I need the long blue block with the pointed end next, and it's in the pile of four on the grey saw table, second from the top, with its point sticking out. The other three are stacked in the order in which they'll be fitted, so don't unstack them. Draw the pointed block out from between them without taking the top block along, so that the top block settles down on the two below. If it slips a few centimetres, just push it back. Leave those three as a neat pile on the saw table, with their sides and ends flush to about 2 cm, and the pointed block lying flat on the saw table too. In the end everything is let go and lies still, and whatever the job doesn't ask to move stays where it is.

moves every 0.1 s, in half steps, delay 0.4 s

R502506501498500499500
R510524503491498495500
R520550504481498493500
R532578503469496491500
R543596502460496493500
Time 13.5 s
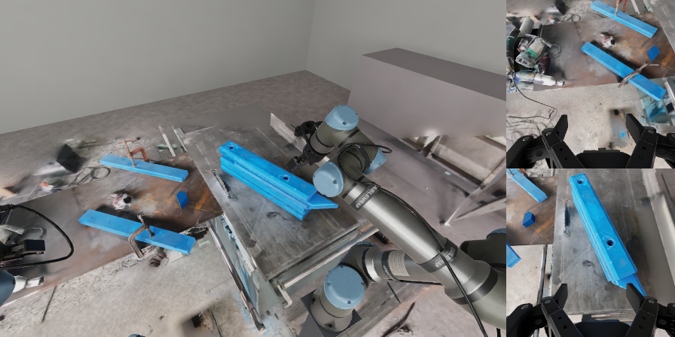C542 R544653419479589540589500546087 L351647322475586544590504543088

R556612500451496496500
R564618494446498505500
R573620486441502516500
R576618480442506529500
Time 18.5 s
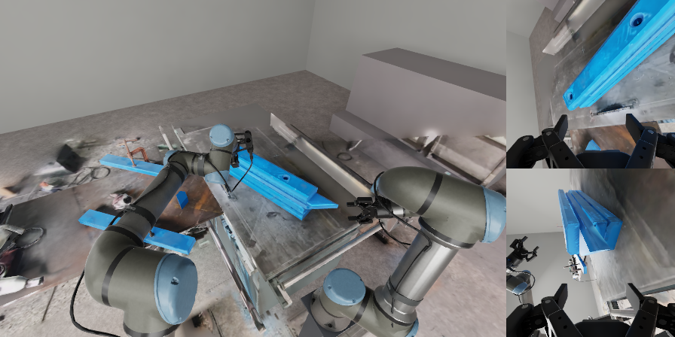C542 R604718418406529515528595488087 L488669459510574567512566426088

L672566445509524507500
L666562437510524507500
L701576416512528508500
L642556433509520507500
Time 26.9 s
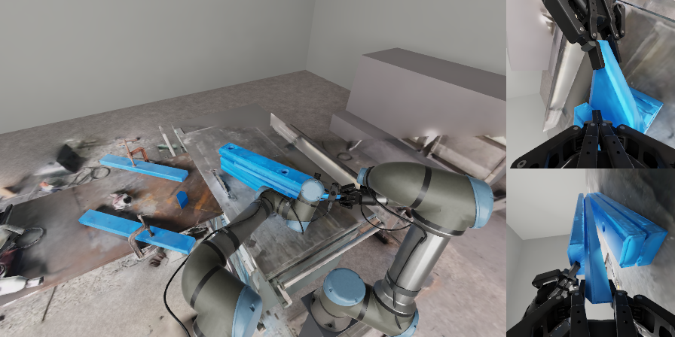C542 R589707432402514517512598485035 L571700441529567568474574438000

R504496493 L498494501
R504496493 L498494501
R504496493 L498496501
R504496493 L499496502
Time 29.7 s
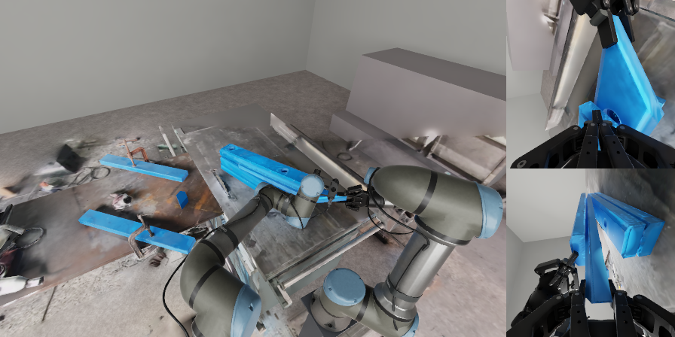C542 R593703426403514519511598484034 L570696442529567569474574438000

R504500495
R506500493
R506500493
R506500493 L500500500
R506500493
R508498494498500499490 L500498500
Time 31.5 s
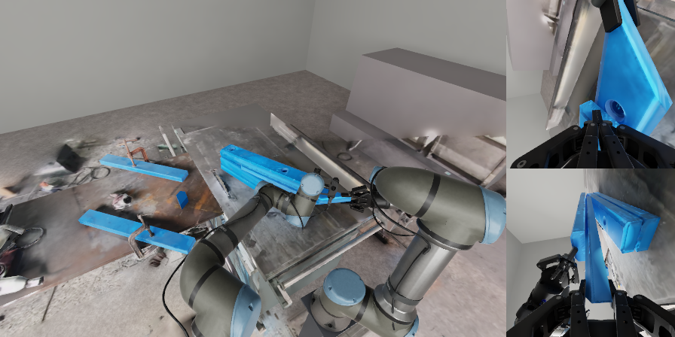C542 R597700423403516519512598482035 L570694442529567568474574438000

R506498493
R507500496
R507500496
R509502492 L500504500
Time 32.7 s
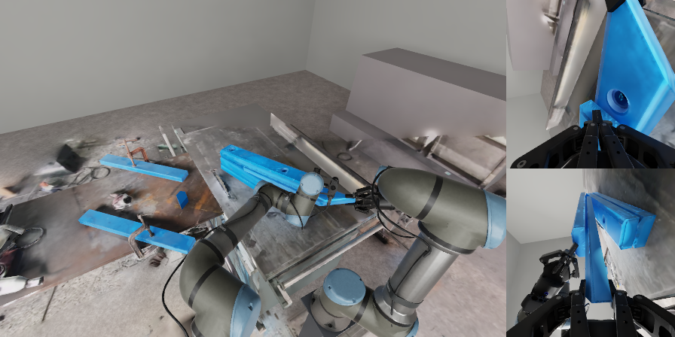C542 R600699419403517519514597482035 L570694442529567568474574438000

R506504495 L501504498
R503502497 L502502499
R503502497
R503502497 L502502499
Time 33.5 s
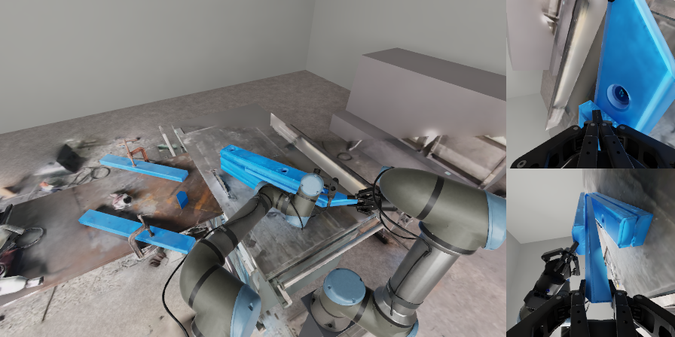C542 R602699418403517519514597482035 L570695442529567568474574438000

R503502497 L500506500
R505502497 L500508500
R505504497 L500506500
R502502499 L500506500
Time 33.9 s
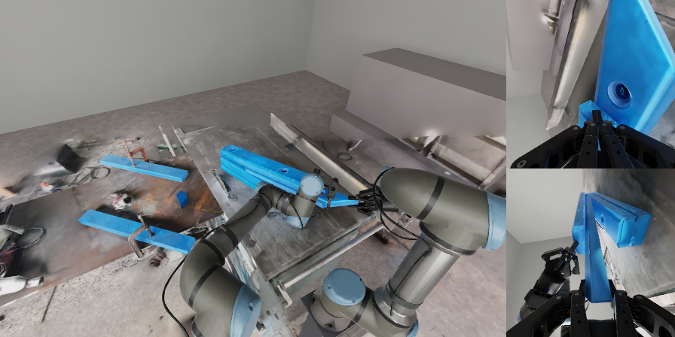C542 R603699417403517519514597482035 L570695442529567569474574438000

L500504500
L500504500
hold
hold
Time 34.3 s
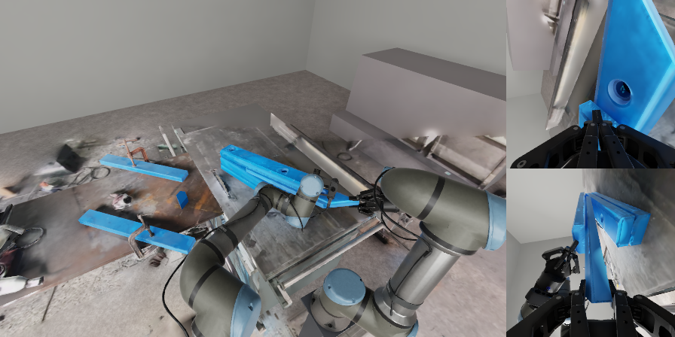C542 R603700417403517519514597482035 L570696442529567569474574438000

hold
R501502498 L501502498
R503502497 L501504498
R509504492501500502490 L502506499
R514506487 L502506499
R518506487 L502510499
R518506487 L502510501
R517506486 L502510501
R517506486 L502510499
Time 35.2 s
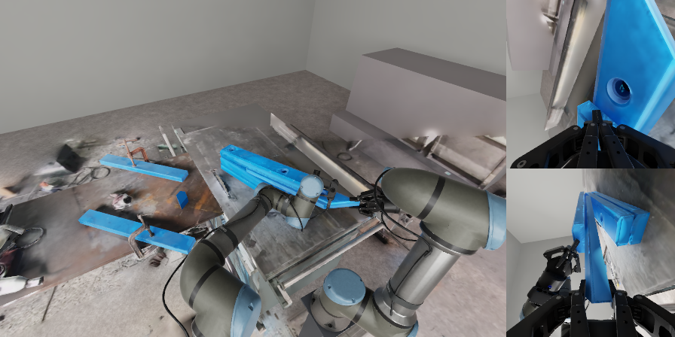C542 R604700416403516519513597482035 L570697442529567568474574438000

R517506486 L501508498
R517506486502500501490 L501508498
R515506485 L502508499
R517506486 L502508499
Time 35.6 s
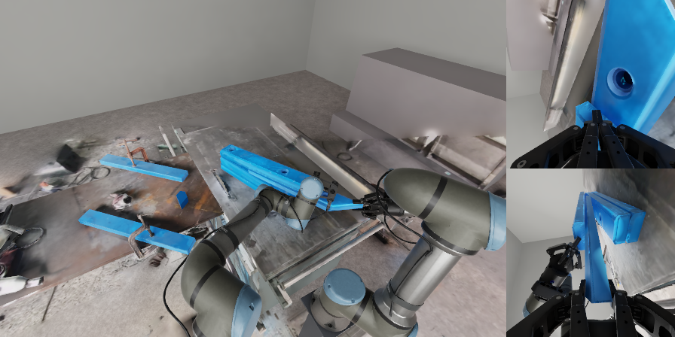C542 R607701413403516519512598482035 L570699442529567568474574438000

R517506486501500502490 L502510499
R517506486 L500508500
R517506486 L502508499
R517508486 L502508499
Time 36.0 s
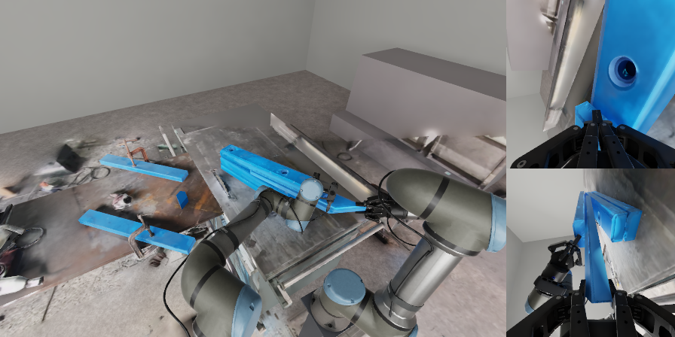C542 R609702411403515519512598483035 L571701442529567568474574438000

R517508486 L502508499
R516508488502500501490 L501508498
R516506488 L501508498
R517506486 L501506498
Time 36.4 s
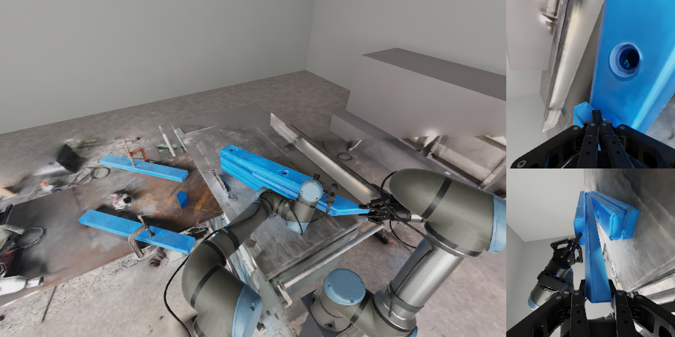C542 R612703409403514519511598483035 L571702441529567568474574438000

R515506485501500502490 L502504501
R511506491
R511506491 L502504501
R512508489 L502500499
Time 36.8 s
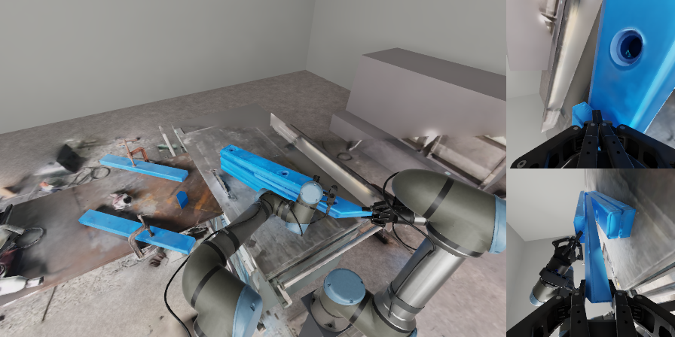C542 R616705406403514519511598484035 L571704441529567568474574438000

R515510485502500501490 L502504499
R509508492
R510508493 L500504500
R511508491501500502490 L501506498
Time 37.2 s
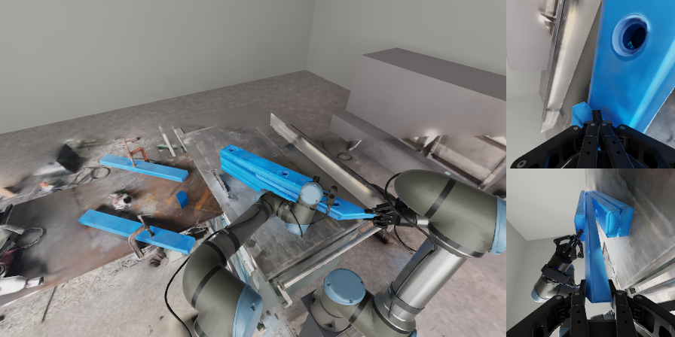C542 R618706404403513519510598484035 L571705441529567568474574438000

R517512486 L502508499
R511508491 L502504501
R509508490 L502502501
R511508491502500501490 L500500500
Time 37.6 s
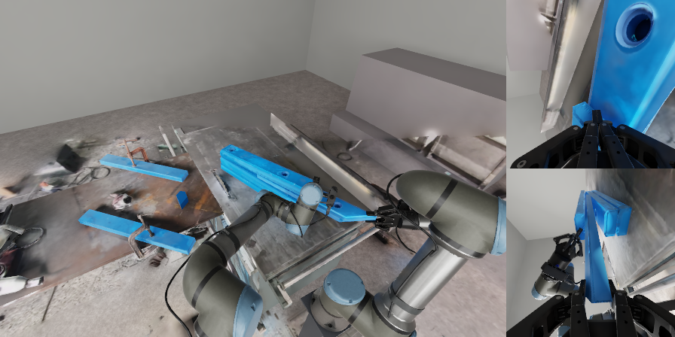C542 R620707403403512519509598485035 L571706441529567568474574438000

R514512487 L500504500
R510508493
R509508490502500501490 L500502500
R512510489
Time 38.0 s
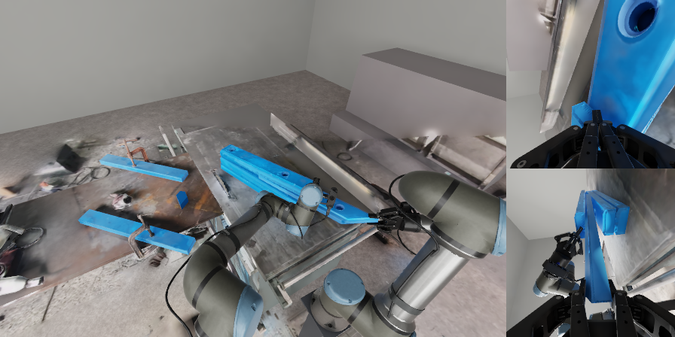C542 R622709401402511519508599486035 L571707441529567568474574438000

R515512484503500503490 L500502500
R511508491
R511506491 L500502500
R513504489 L500502500
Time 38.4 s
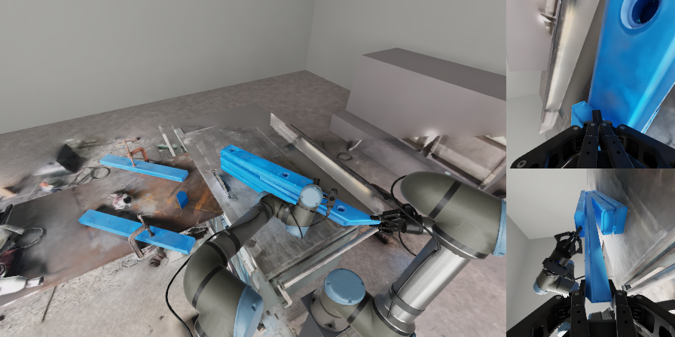C542 R623710400402510519508599486035 L572708441529567568474574438000

R517506484 L500504500
R512504489
R512504489
R512504487 L500504500
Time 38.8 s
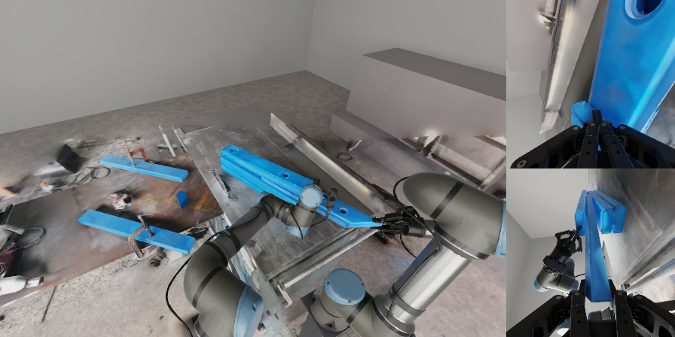C542 R625712398402509519507599488034 L572708441529567568474574438000

R517506484 L500504500
R512504489
R512504489 L500502500
R512504487502500501490 L500504500
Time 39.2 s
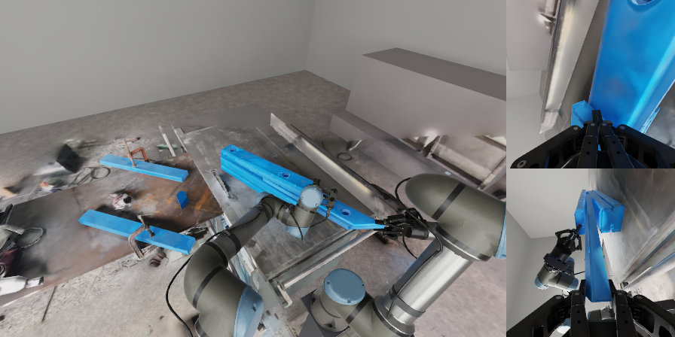C542 R627712396402509519507599488035 L572709441529567569474574438000

R517506484 L500504500
R512504489
R512504489 L500502500
R512504487 L500504500
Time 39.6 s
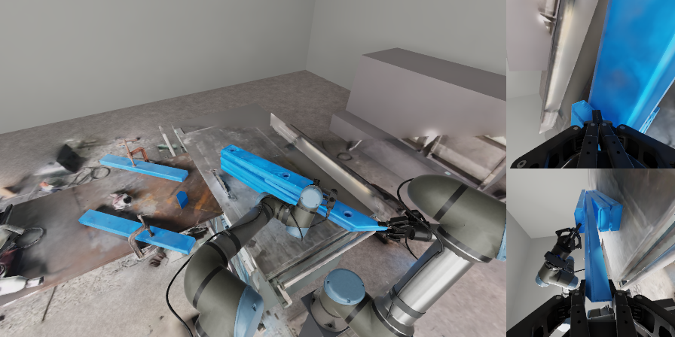C542 R630713394402509519507599488035 L572709441529567568474574438000

R517506484501500502490 L500504500
R512504489
R512504489 L500502500
R512504487
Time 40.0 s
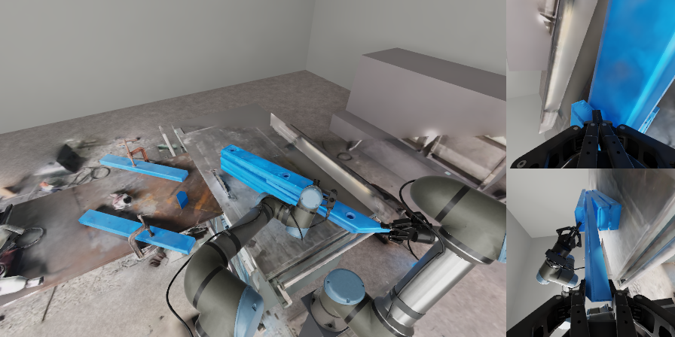C542 R632713392402508519506599488035 L572710441529567568474574438000

R517506484 L500504500
R511504491
R512502489
R512502487 L500502500
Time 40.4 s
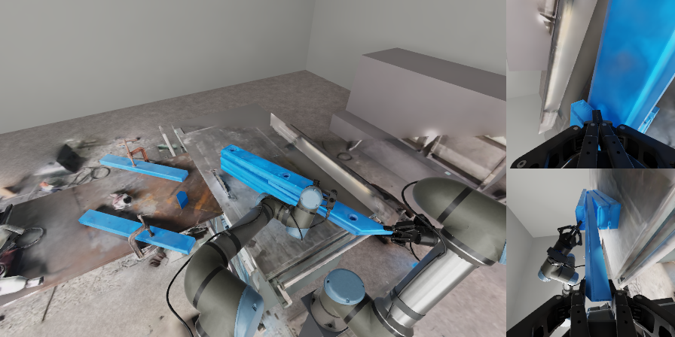C542 R634714390402507519505599489035 L572710441529567568474574438000

R517504484 L500504500
R512504489
R512502489
R512502487 L500502500
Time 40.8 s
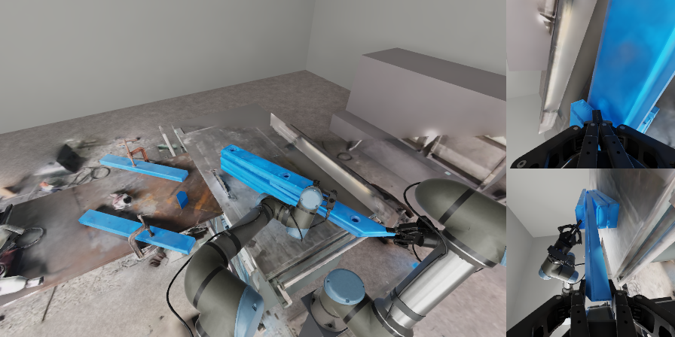C542 R637715388402507519505599489035 L572710441529567568474574438000

R517504484 L501504498
R512504489 L500502500
R512502489 L500502500
R512502487 L502500501
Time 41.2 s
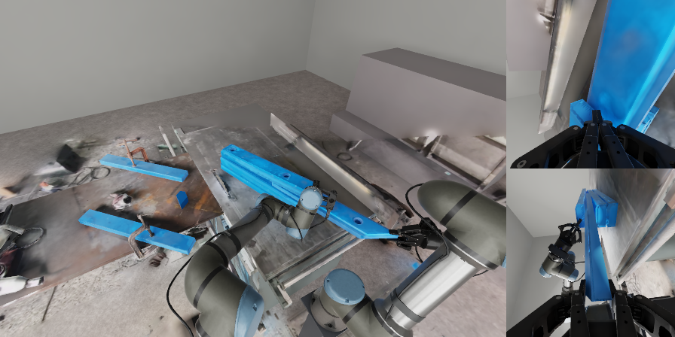C542 R639715386402507519505599489035 L572711441529567569474574438000

R517504484502500501490 L502500501
R512504489
R512502489 L501500498
R512502487 L501502498
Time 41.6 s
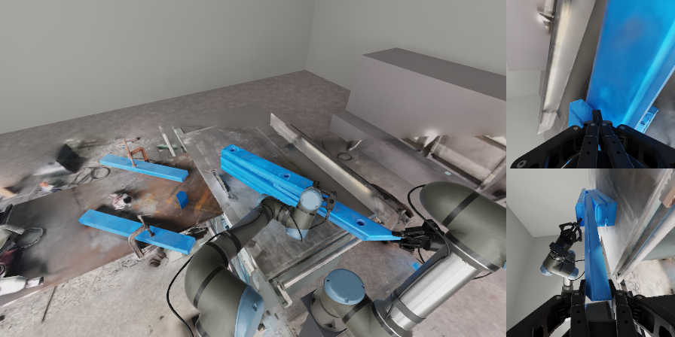C542 R641715384402507519505599489035 L572712440529567568474574438000

R517502484
R512502489
R512502489
R512504487 L500502500
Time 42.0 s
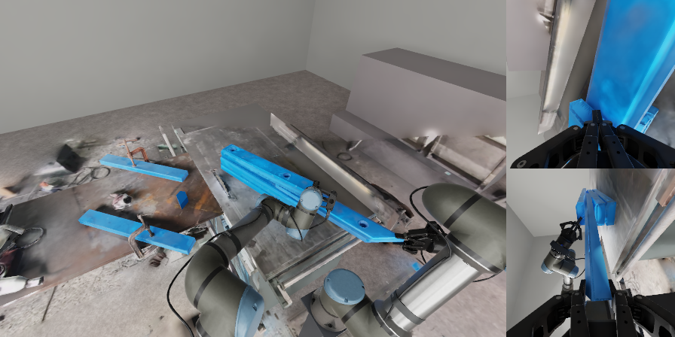C542 R644716382402507519505599490035 L572712440529567568474574438000

R517504484
R512502489
R511496491
R512492489 L500504500
